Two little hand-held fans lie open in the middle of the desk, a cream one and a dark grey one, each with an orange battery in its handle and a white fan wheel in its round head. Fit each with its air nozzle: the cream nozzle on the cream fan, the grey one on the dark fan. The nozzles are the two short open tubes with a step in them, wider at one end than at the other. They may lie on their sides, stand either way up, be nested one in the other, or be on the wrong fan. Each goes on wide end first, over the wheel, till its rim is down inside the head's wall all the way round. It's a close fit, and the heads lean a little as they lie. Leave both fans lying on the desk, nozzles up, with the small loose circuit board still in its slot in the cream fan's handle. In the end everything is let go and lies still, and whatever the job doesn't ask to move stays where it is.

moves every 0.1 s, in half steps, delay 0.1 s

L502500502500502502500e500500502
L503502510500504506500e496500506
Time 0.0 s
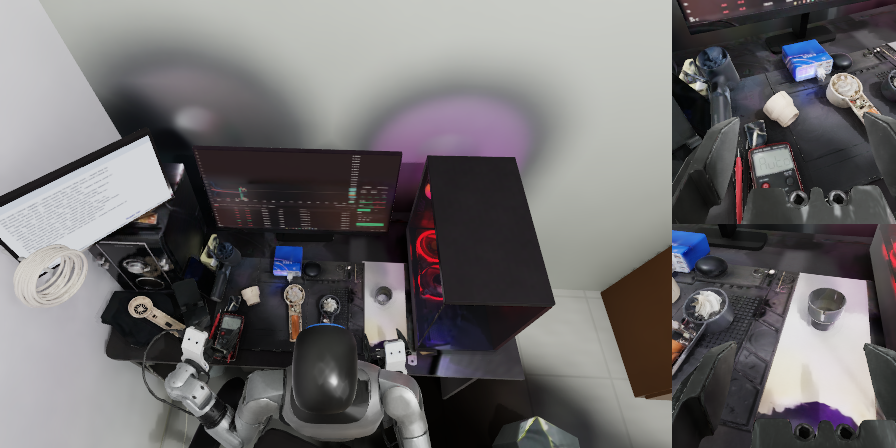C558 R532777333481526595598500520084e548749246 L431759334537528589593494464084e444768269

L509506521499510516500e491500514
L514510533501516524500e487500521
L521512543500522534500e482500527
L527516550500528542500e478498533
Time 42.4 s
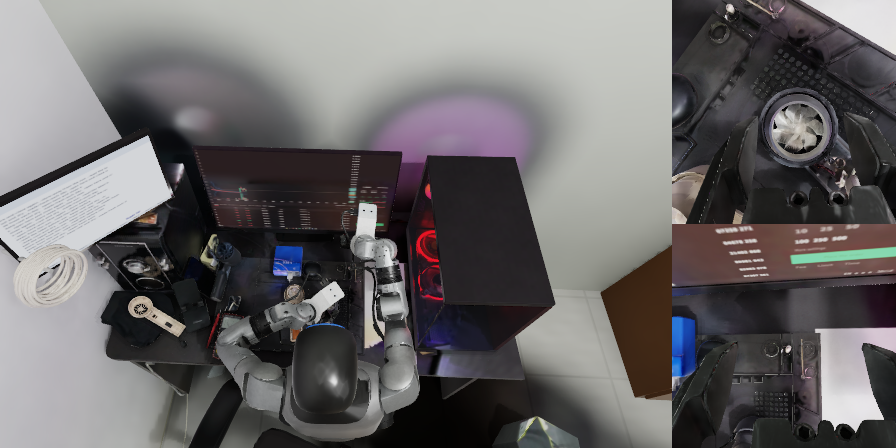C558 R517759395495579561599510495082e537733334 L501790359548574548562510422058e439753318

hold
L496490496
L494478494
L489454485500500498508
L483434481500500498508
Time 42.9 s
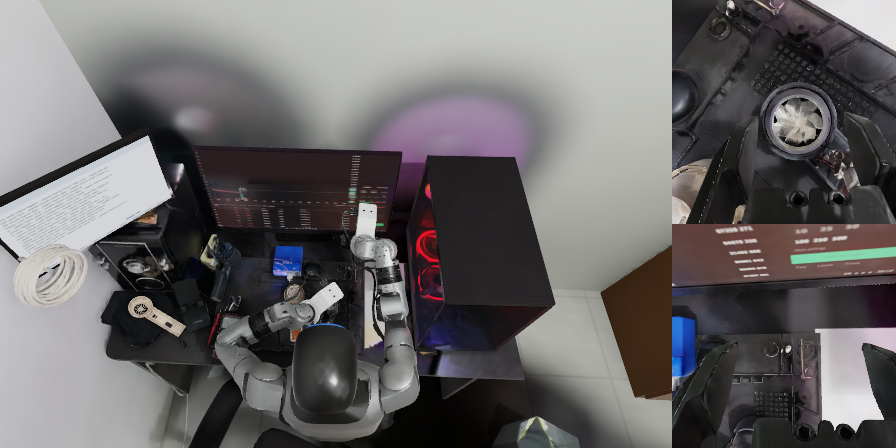C558 R517759395495579561599510495082e537733334 L499789358547574547562510422060e438752318

L475422478500500498518
L473418476500500498515
L477434481500500498512
L485450485498502498505
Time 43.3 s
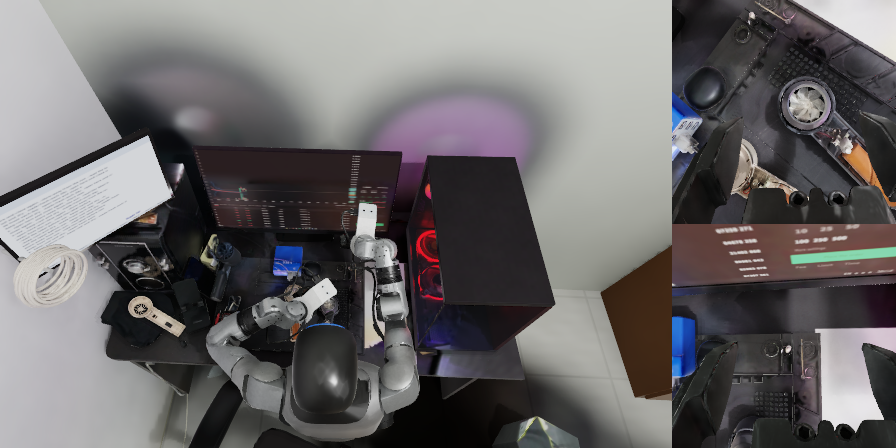C558 R517759395495579561599510495082e537733334 L494776355547574549563511423080e434746318

L492474492
L496488498
L500496500
L498496502
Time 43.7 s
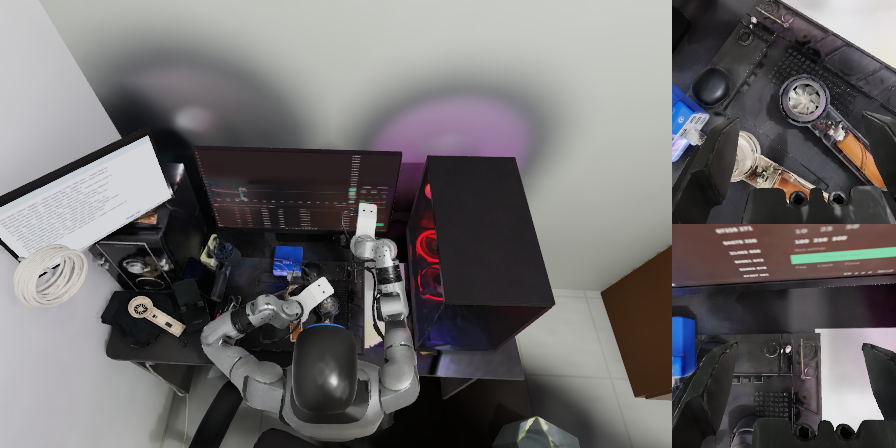C558 R517759395495579561599510495082e537733334 L493771353548574547562510422083e432742318

L498496502
L498496504
L500498504
hold
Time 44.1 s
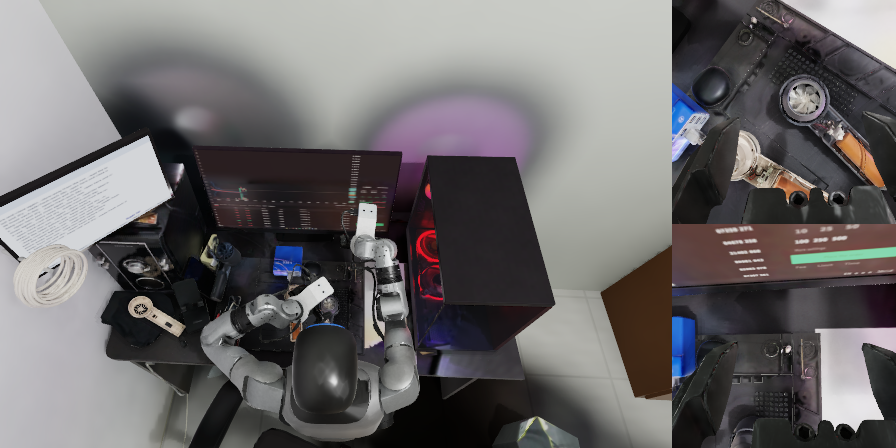C558 R517759395495579561599510495082e537733334 L493771353548574547562510422083e432742317

hold
hold
hold
hold
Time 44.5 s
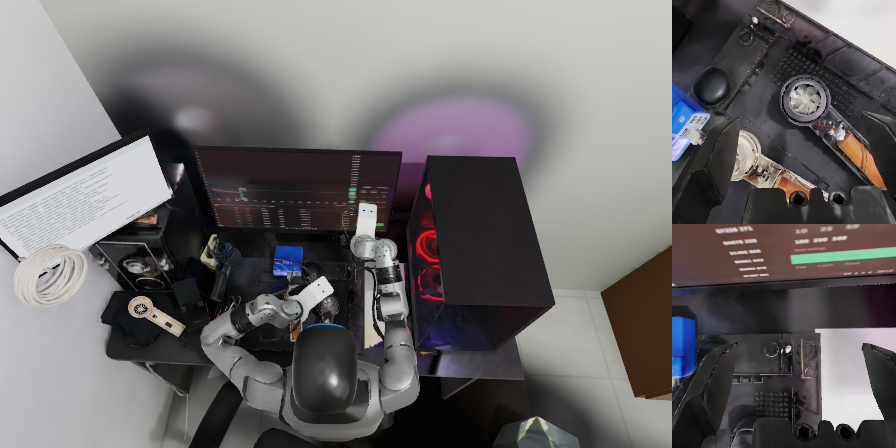C558 R517759395495579561599510495082e537733334 L493771354548574548562510422083e432742318

hold
hold
hold
hold
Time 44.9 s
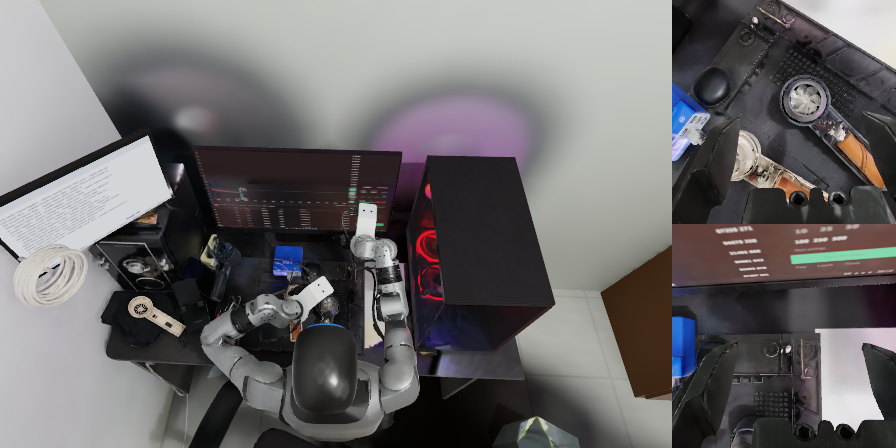C558 R517759395495579561599510495082e537733334 L493771354548574548562510422083e432742318

hold
hold
hold
hold
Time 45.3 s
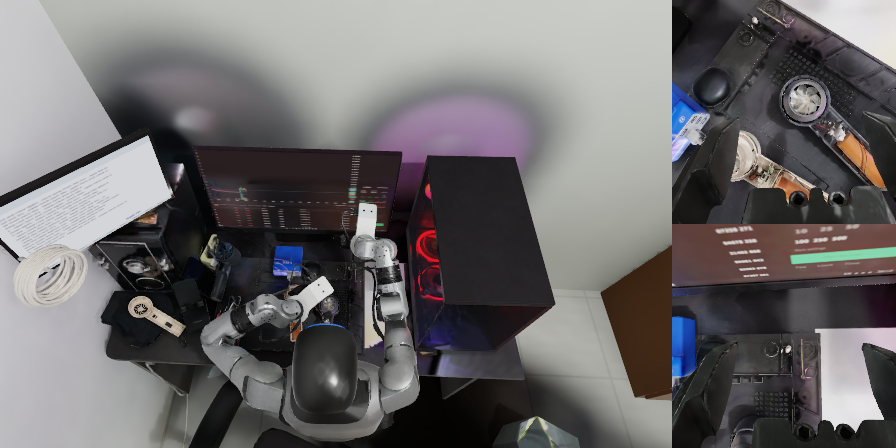C558 R517759395495579561599510495082e537733334 L493771354548574548562510422083e432742318

done
